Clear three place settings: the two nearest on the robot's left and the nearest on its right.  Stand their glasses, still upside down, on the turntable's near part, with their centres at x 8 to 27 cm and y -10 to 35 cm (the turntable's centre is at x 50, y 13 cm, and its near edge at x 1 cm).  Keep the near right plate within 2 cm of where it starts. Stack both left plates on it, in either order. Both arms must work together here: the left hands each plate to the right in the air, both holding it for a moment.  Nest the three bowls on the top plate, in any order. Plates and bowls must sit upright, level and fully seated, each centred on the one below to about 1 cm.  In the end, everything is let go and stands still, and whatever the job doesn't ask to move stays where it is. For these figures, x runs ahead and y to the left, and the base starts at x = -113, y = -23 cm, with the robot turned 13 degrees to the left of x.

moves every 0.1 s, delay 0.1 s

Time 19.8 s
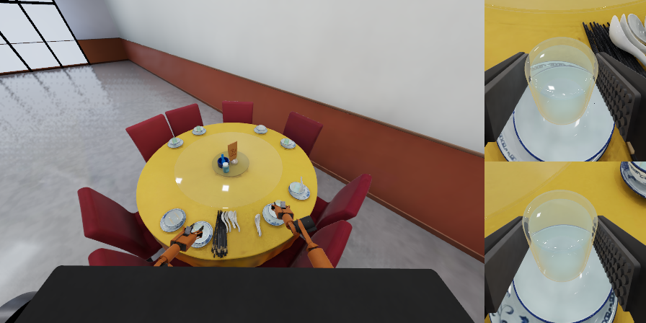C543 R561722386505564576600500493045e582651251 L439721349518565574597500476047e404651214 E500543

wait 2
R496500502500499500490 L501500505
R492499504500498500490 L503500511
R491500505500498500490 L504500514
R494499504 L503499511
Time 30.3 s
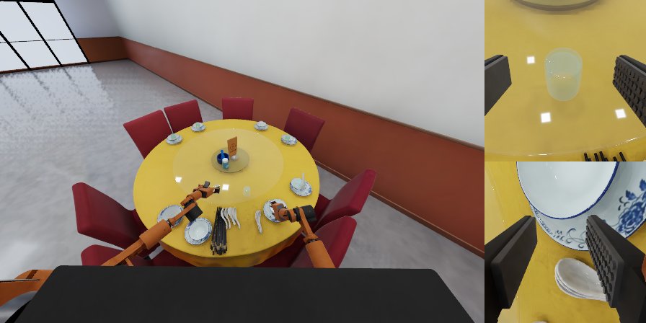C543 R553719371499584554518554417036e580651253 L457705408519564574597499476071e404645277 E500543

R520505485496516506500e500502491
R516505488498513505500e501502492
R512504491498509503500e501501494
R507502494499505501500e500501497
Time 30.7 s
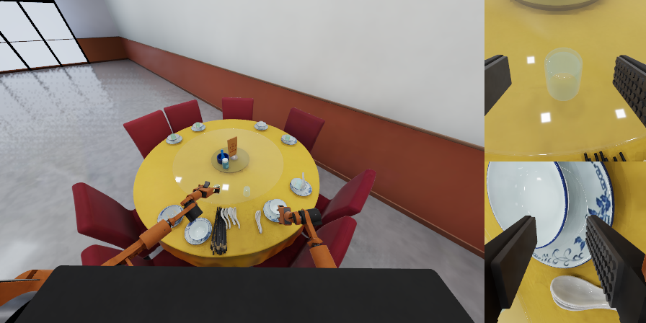C543 R560721366503586550497551414036e580651250 L457705408519564574597499476071e404645277 E500543

R502500498e500500499
hold
hold
hold
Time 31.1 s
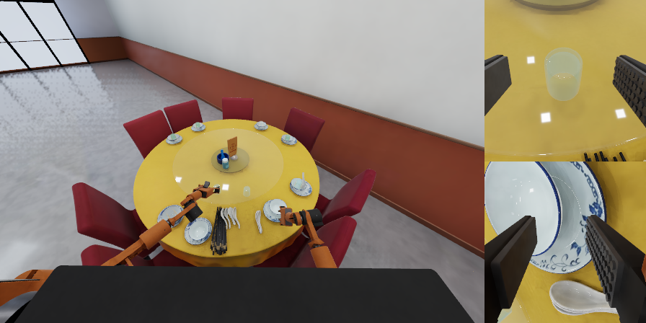C543 R561721365503586550495551414036e580651249 L457705408519564574597499476071e404646274 E500543

hold
L496502495500499499500e501504492
L483506482500495497500e501512472
L461511465499489494500e501519448
L436516449499484495500e502521427
L413517435499481498500e503517414
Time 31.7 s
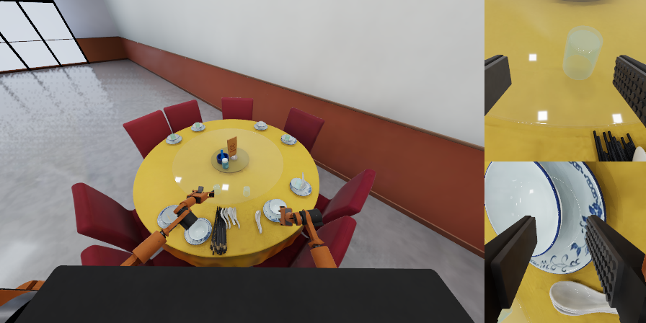C543 R561721365503586550495551414036e580651249 L441708395512563576599493490071e405650257 E500543

L398514425499480501500e504510411
L395508423499481504500e504501417
L411503431498485506500e503496434
L444500454499490505500e502495459
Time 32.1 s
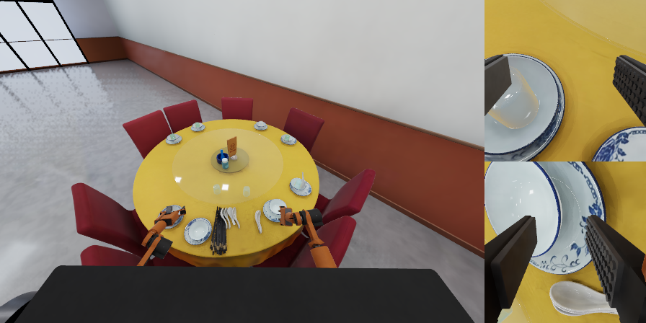C543 R561721365503586550495551414036e580651249 L398712365488564576599498517071e406653228 E500543

L479500481500496502500e501498484
L497501496
hold
hold
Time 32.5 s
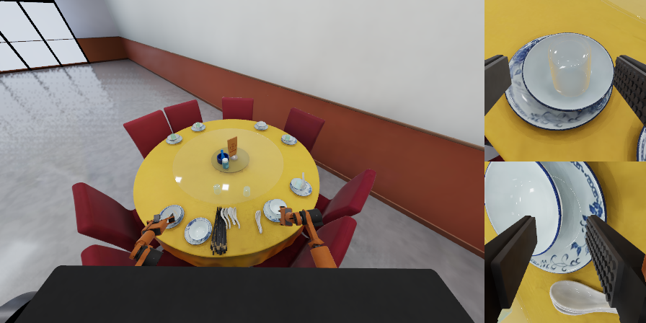C543 R561721365503586550495551414036e580651249 L393712360484564575598500520071e406652220 E500543

hold
R501504503499500500493 L500505504
R501507505499500500493 L501510506
R501508505500500500493 L502511508500501499500
R501506505 L501510507
R501506505 L500509507
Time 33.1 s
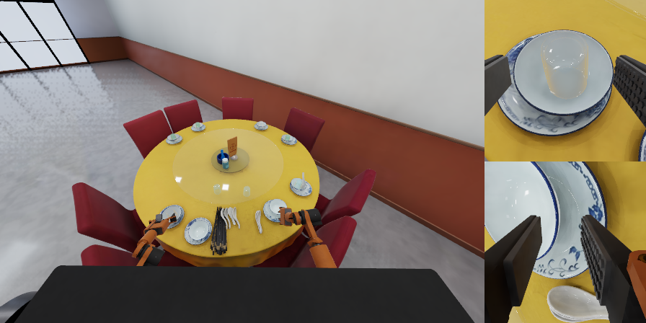C543 R561724366503587550496550413029e581651251 L394716363486564575598500519071e407653223 E500543

R501507505 L500510509
R501507505 L500511510
R501507505 L500511510
R500507505 L500510509500501500500
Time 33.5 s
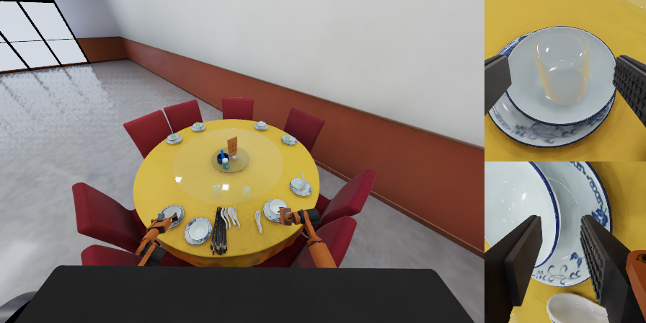C543 R562727368503587550496550413029e581651253 L394721366486565575598499519071e407653227 E500543

R500506504 L500508508
R500507504 L499508509
R500508505 L498509511
R500508505 L497509511
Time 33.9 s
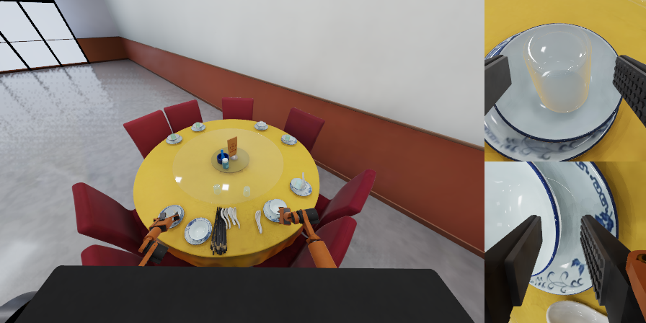C543 R562730370503587550495550413029e581650255 L394725370487565575598500518071e407653231 E500543

R500505504 L498506508
R500502501500500501493 L500502503500500500493
R500501500500500501493 L500500500500500500493
R500500500500500500485 L500500500500500500485
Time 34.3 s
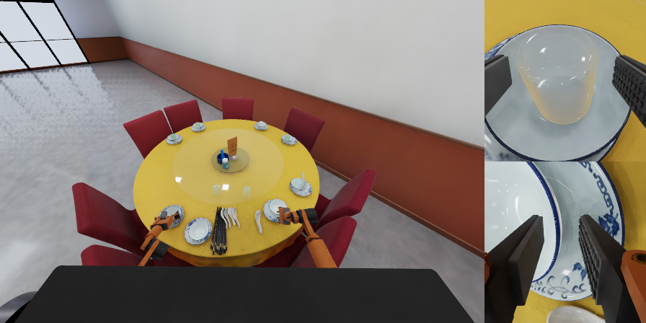C543 R562731371503587550495550414021e581650256 L393726372487565575598500518065e407654234 E500543

R500500500500500500487 L500500500500500500485
R500500500500500500489 L500500500500500500485
R500501500500500500494 L500501500500500500485
R500501500500500500495 L500501500500500500485
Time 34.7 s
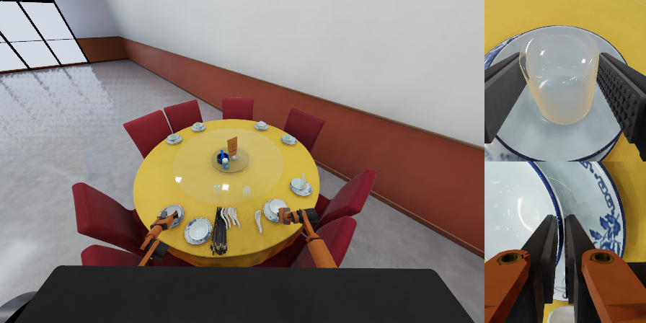C543 R562731371503587550494550414003e581650256 L393726372486564575598500518050e407654234 E500543

L500500500500500500493
L500500500500500500493
L500500500500500500493
R500494500 L500494500
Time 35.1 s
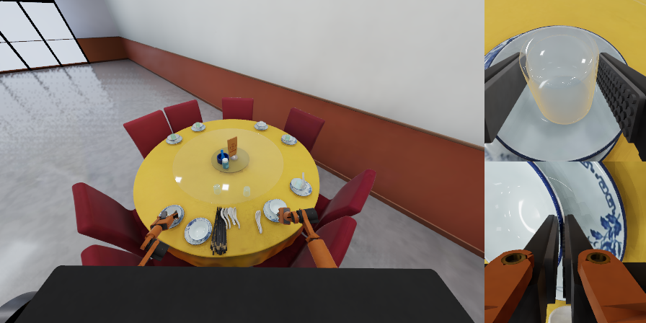C543 R562731371503587550494550414003e581650256 L393726372486564575598500518049e407653233 E500543

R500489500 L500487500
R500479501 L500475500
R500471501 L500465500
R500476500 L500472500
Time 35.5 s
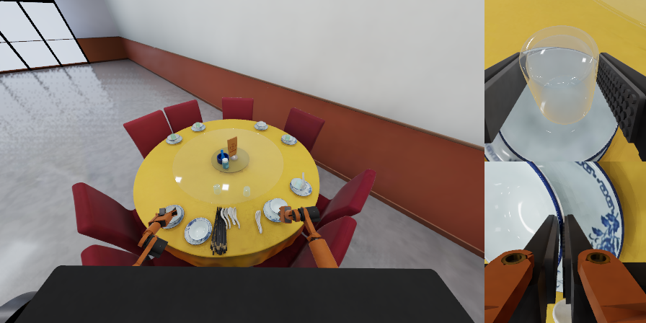C543 R562723371503587549495549413003e581650255 L393715373486564576598499518045e404653233 E500543

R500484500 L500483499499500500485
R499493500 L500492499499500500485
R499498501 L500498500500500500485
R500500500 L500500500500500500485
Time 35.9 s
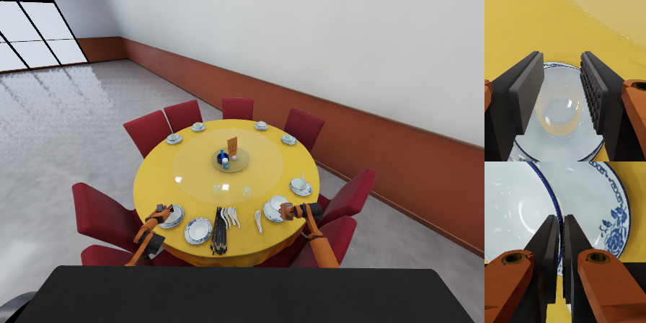C543 R562719371503587549495550413003e581650255 L393710373486564575598499518024e402653232 E500543

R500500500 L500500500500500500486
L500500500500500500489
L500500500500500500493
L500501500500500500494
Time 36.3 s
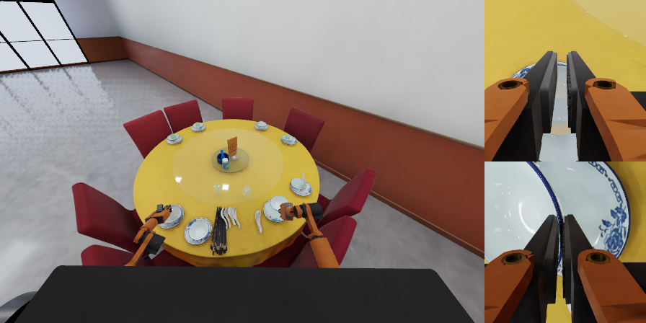C543 R562719371503587549495550413003e581650255 L393710373486564575598499518001e402653232 E500543

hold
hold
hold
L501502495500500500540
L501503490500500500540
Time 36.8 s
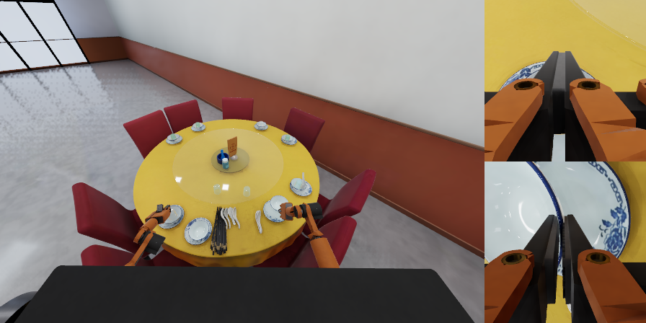C543 R562719371503587549495550413003e581650255 L393710372486565575598500518007e402653232 E500543

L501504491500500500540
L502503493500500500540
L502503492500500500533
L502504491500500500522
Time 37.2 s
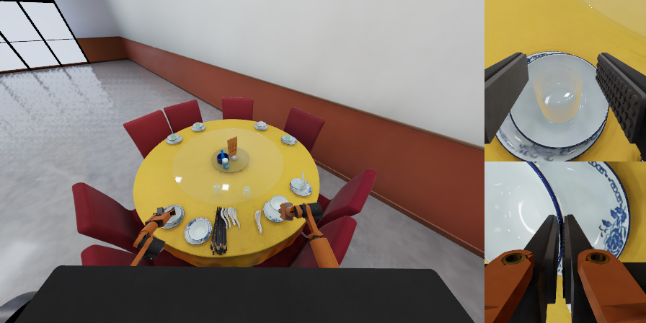C543 R562719371503587549495550413003e581650255 L394712369487565575598500518064e403653228 E500543

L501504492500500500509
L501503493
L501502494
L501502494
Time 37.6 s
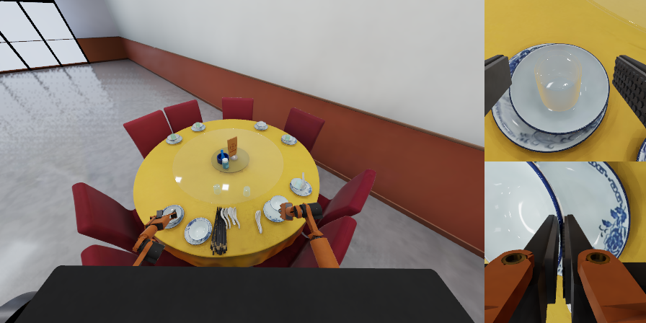C543 R562719371503587549495550413003e581650255 L395713366487565575598500518071e404653225 E500543

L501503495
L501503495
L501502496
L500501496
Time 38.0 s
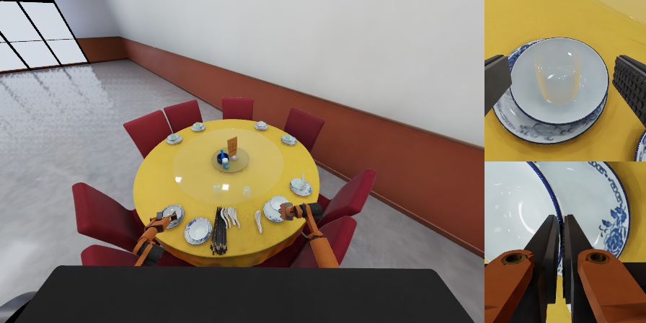C543 R562719371503587549495550413003e581650255 L395714364487565575598500518071e405653224 E500543

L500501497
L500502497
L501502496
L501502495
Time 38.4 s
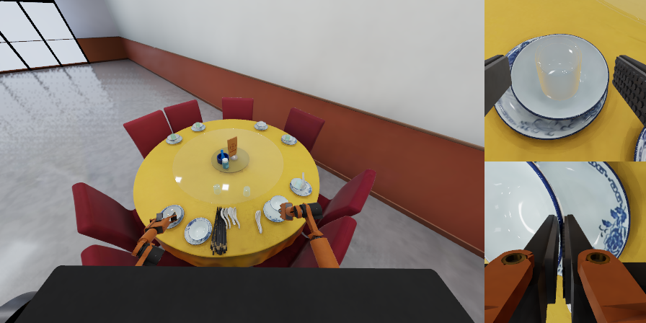C543 R562719371503587549495550413003e581650255 L395714363487565575598500518071e405653222 E500543

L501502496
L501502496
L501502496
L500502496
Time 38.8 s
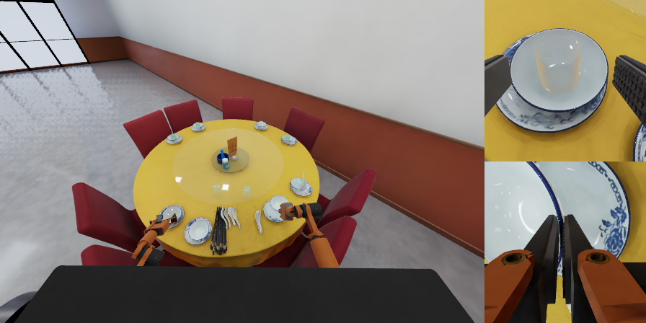C543 R562719371503587549495550413003e581650255 L396715361487565575598500518071e406652221 E500543

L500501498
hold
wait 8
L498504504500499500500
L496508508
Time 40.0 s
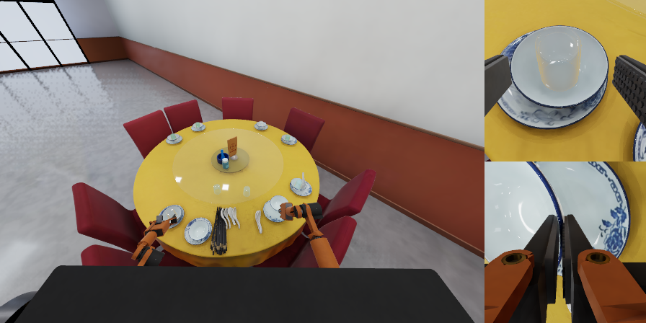C543 R562719371503587549495550413003e581650255 L395717361486565575598500518071e406652221 E500543

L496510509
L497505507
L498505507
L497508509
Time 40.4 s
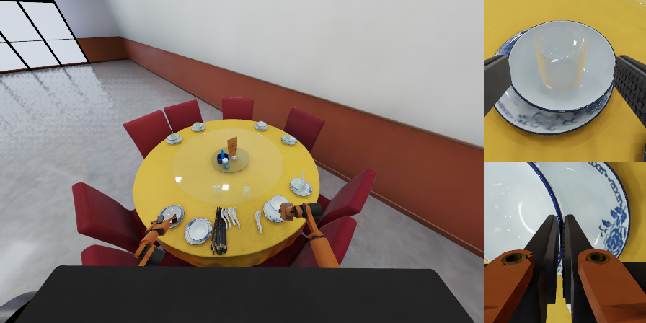C543 R562719371503587549495550413003e581650255 L394719363486565575598500519071e407653224 E500543

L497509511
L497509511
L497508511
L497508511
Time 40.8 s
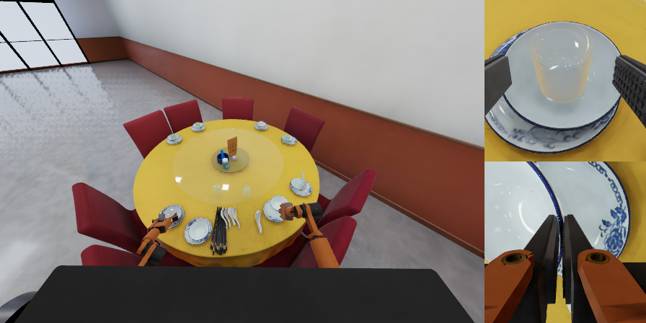C543 R562719371503587549495550413003e581650255 L393723368486565575598500519071e407653229 E500543

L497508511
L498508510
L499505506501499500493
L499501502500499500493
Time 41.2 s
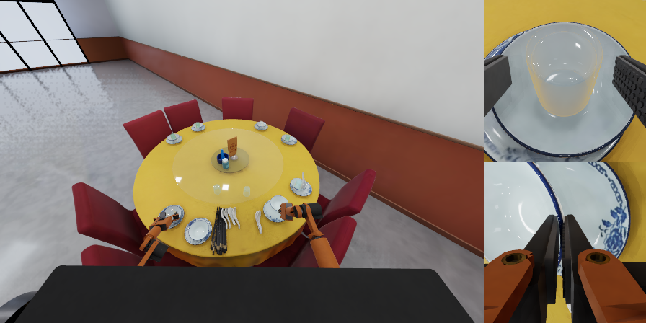C543 R562719371503587549495550413003e581650255 L392726371486564575598500519070e407653233 E500543

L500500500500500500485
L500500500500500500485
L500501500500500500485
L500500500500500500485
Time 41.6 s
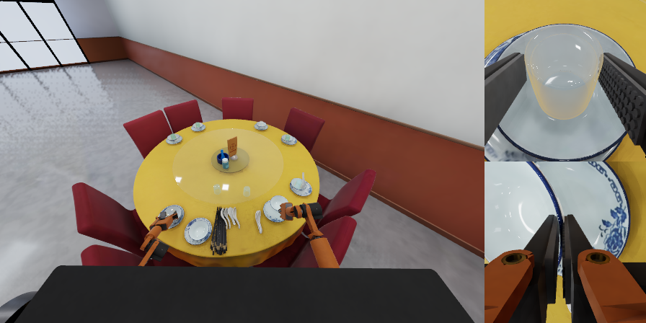C543 R562719371503587549495550413003e581650255 L392726372485565575598500519049e408653233 E500543

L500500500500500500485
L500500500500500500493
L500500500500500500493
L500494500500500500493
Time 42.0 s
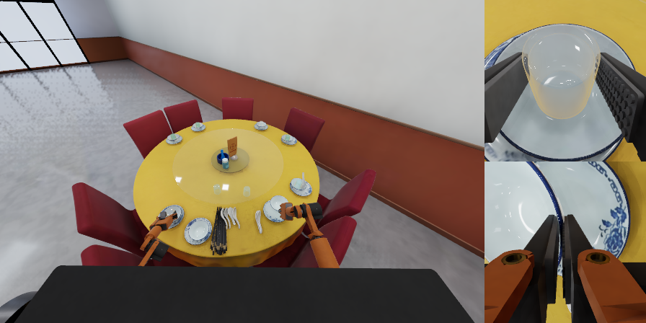C543 R562719371503587549495550413003e581650255 L392726372485565575598500519049e407653233 E500543

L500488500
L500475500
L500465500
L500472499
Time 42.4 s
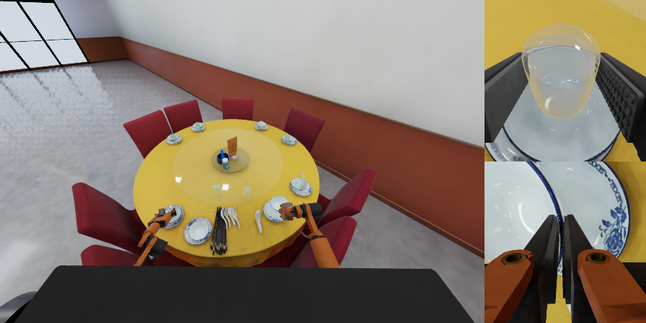C543 R562719371503587549495549413003e581650255 L392715373485564575598499520049e405653232 E500543

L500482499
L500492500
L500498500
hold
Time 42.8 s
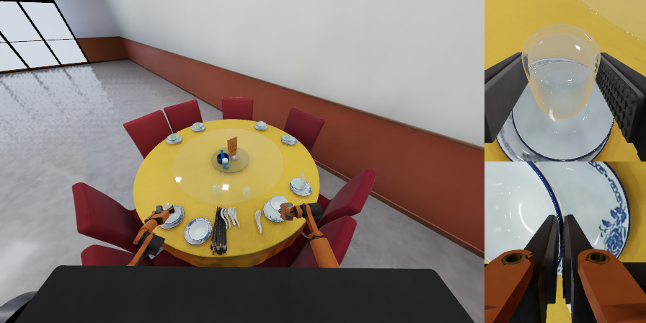C543 R562719371503587549495549413003e581650255 L392711372485564575598499520049e403653232 E500543

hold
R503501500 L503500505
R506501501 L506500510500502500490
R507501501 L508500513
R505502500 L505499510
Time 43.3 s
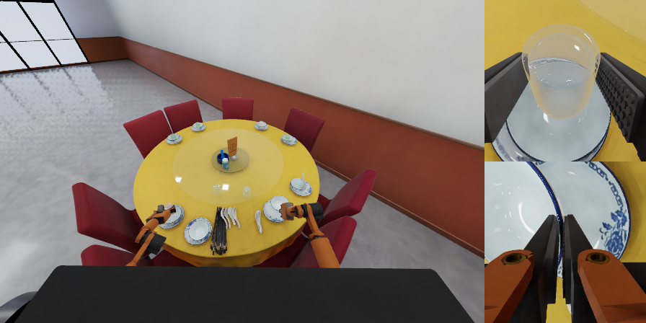C543 R564719371503587549495550413003e582650255 L394711375486565575598500518049e403653234 E500543

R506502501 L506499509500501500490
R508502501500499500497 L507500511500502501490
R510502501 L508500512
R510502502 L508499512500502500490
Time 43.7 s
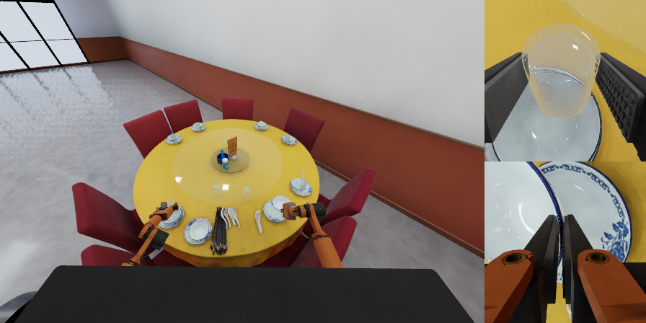C543 R567719372502587550495550413003e584650255 L396711379487565575599500517049e403653238 E500543

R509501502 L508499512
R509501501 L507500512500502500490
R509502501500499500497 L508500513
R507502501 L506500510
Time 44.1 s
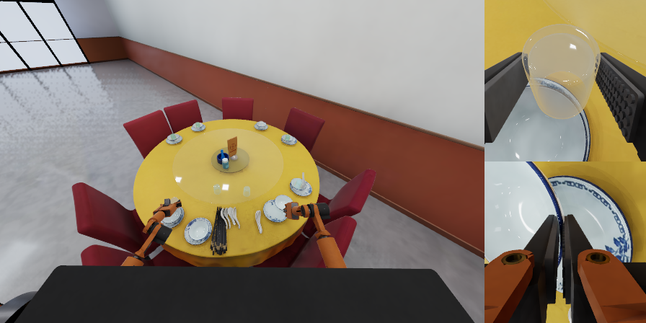C543 R571720372502587550496550413003e586651256 L400712384489565575599500514049e404653243 E500543

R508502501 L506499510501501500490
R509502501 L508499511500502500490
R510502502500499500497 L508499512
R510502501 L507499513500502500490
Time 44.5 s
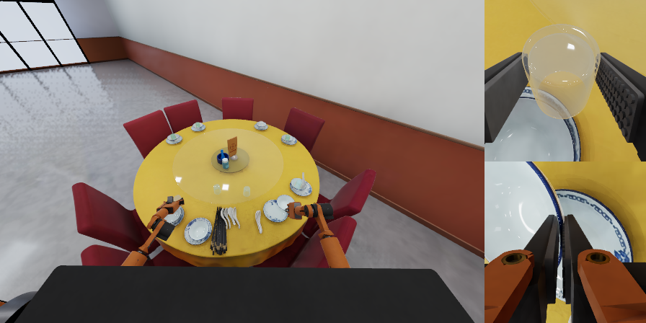C543 R574721373502587550497550413003e589651256 L403711388491565576599500512049e404653247 E500543

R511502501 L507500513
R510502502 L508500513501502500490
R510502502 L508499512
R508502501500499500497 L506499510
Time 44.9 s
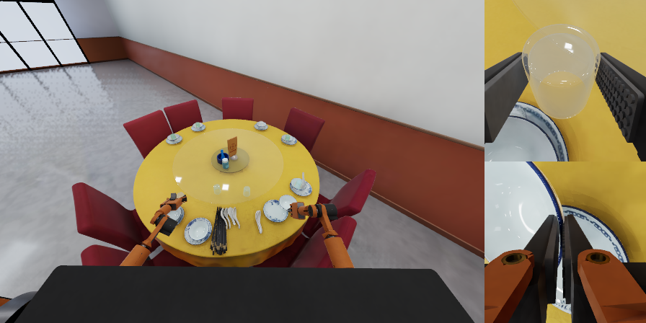C543 R578721373501587550497550413003e592651256 L406712393493565576600500509049e405652252 E500543

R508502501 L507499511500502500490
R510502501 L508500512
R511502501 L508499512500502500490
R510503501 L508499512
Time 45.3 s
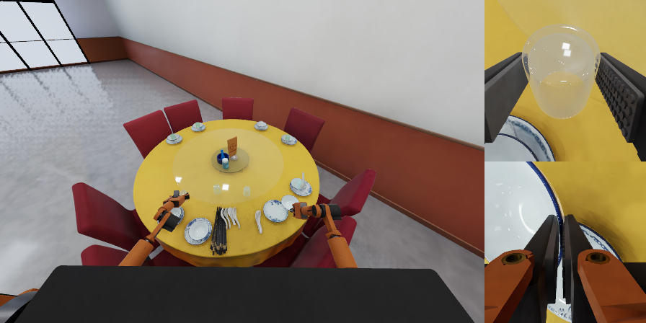C543 R582722374501587550498550413003e595651256 L410712398495565576600500507049e405651257 E500543

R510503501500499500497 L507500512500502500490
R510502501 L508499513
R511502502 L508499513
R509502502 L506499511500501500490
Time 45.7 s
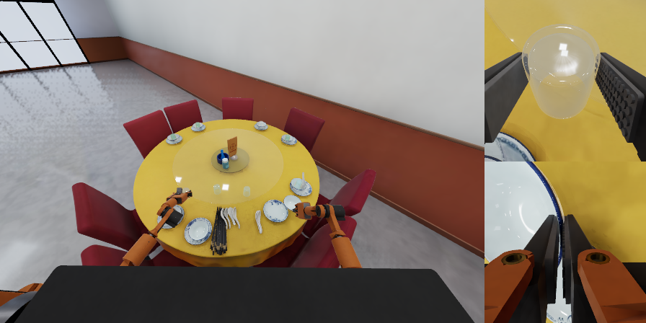C543 R586723374501587550499550413003e598651256 L413712403496565576600500505049e406650262 E500543

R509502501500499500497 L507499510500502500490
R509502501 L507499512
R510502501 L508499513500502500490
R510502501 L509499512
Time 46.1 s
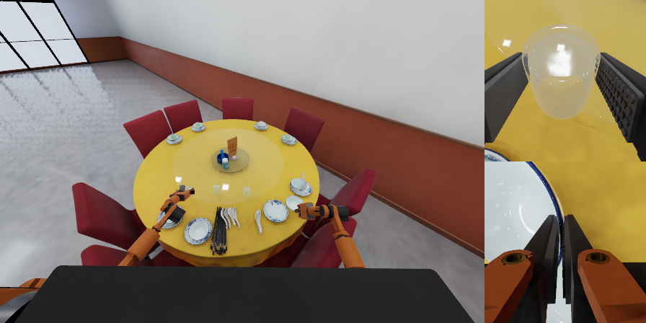C543 R590724374500587549500549413003e600651256 L416712407498565576600500503049e407648267 E500543

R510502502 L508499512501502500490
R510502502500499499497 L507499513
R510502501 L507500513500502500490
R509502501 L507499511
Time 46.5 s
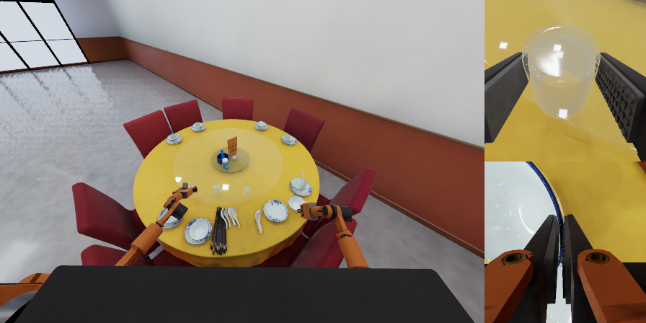C543 R594725374500587549501549413003e602651256 L419712412500565576600500500049e408647272 E500543

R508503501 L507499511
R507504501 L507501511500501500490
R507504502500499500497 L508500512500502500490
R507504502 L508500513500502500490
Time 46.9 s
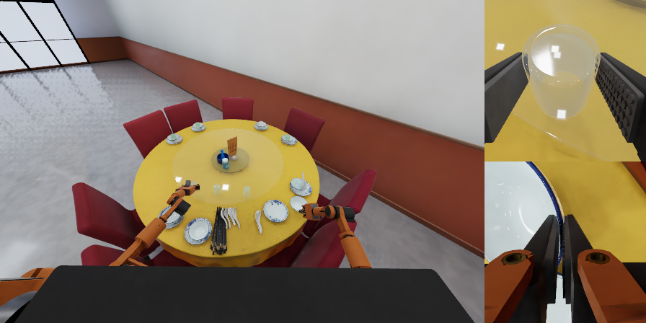C543 R597726375500587549501549413003e605650256 L422712417501565576600500498049e409644277 E500543

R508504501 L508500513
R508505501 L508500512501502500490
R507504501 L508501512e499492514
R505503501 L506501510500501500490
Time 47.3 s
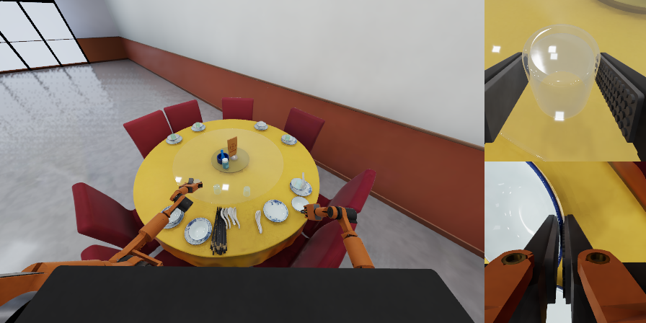C543 R601728375500587549502549413003e606650257 L426713422504565576600499496049e411642283 E500543

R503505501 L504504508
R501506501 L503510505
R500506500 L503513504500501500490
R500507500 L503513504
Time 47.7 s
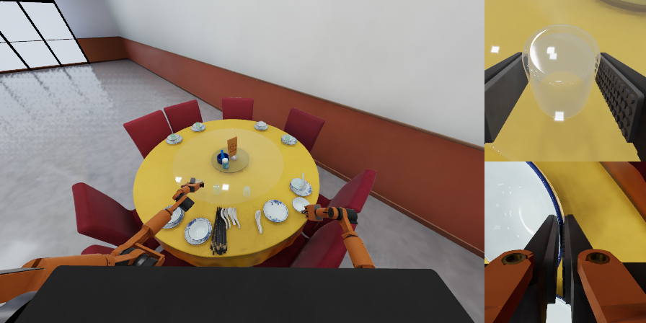C543 R602731375500587549501549413003e607650257 L428717424504565576600500494049e413639287 E500543

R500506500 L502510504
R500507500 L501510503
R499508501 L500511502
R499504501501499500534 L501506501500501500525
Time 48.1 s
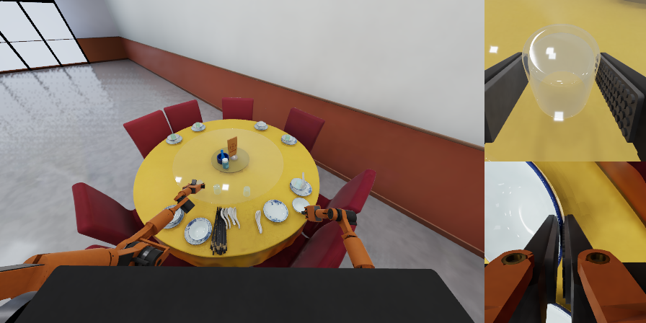C543 R602733375500587549501549413003e607650257 L428721425505565576600500494049e415637290 E500543

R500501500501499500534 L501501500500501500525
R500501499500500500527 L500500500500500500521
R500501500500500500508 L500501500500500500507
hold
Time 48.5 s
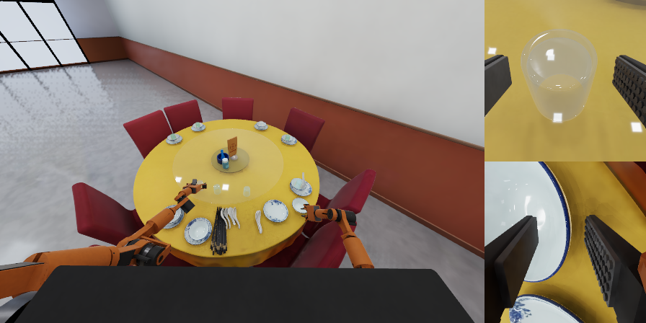C543 R602732376500586551502551414035e607650257 L428721426505564576600500493071e415636291 E500543

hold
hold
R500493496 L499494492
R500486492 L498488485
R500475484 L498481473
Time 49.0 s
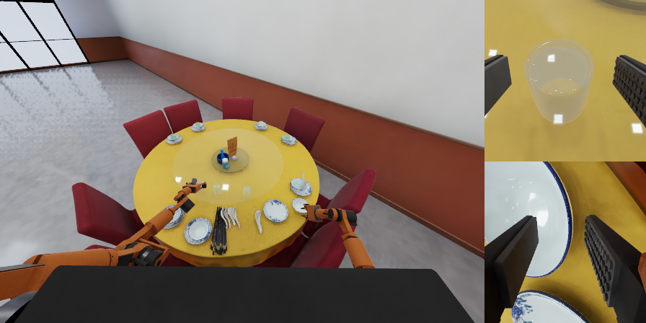C543 R601729375499586551502551414035e607650255 L428717423505564577600500493071e412639286 E500543

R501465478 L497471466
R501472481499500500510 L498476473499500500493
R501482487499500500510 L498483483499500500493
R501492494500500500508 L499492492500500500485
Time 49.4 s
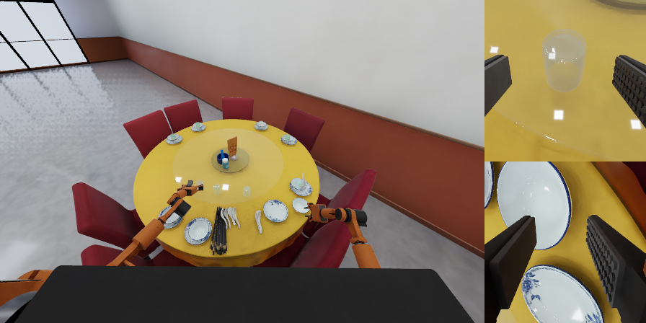C543 R601717368499586550502550414042e609651249 L427707413505565576600500493065e405646274 E500543

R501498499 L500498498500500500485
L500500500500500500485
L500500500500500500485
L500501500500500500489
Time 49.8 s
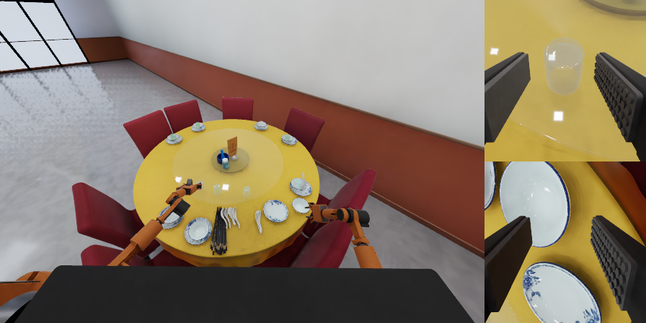C543 R602716368499586551503551414044e609651248 L427706413505564577600500493040e404646273 E500543

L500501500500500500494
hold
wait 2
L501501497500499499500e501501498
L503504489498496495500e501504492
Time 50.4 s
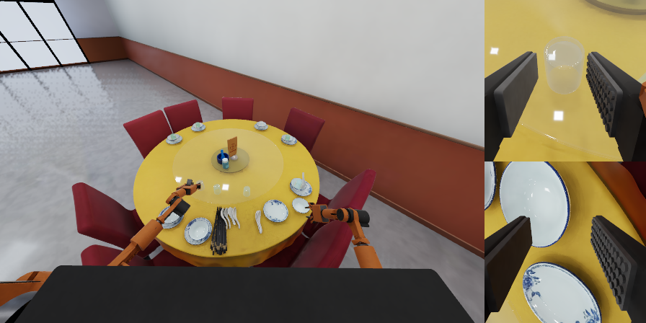C543 R602716368499586551503551414044e609651248 L427706413505564577600500494037e405647272 E500543

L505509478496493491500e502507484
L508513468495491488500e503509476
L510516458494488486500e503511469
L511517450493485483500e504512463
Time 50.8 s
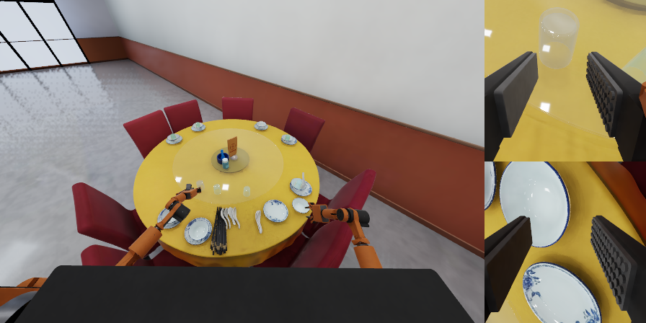C543 R602716368499586551503551414044e609651248 L430711398506569572597479512037e406650261 E500543

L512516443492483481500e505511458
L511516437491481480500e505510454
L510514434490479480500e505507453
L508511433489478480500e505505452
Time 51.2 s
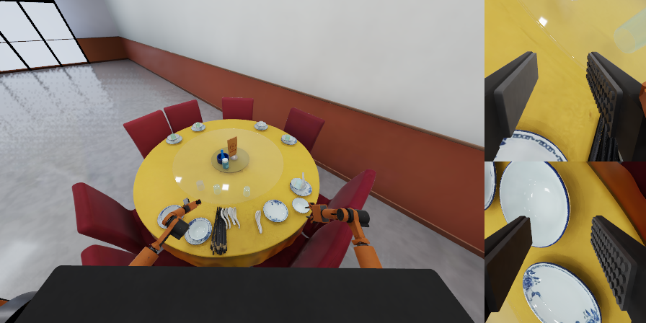C543 R602716368499586551503551414044e609651248 L434716375507575566581457540037e407653245 E500543

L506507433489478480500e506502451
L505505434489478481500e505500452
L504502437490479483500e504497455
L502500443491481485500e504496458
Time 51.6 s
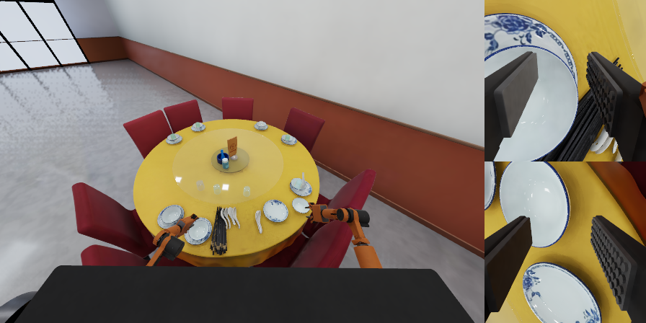C543 R602716368499586551503551414044e609651248 L435717348510582556548447570037e409653227 E500543

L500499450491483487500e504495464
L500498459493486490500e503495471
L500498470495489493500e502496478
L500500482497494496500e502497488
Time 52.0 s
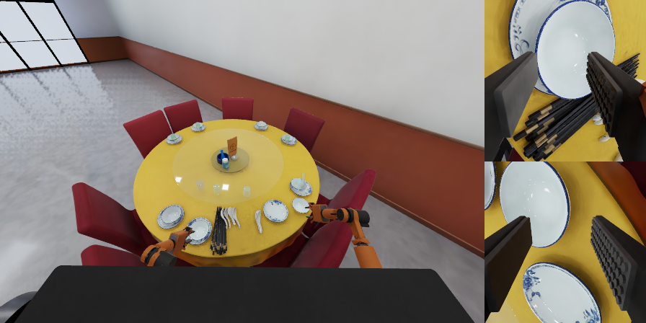C543 R602716368499586551503551414044e609651248 L435717330512586550523449583037e410652214 E500543

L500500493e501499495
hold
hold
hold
